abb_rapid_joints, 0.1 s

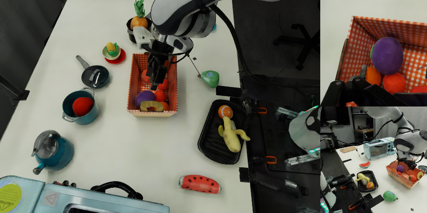R joints -10 23 -9 -116 52 134 110, 611 -112 113, 28 44 -85, 29 -88 -37, 88. Camera 551 312 748, 2 -46 -89, -100 -8 2
MoveAbsJ [-10.0,23.1,-9.2,-116.3,51.9,134.2,109.5], vmax, fine, tool0;
g_MoveTo 88.5;

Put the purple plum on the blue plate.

MoveAbsJ [-10.0,23.8,-9.1,-115.6,52.1,134.3,109.5], vmax, fine, tool0;
g_MoveTo 88.6;
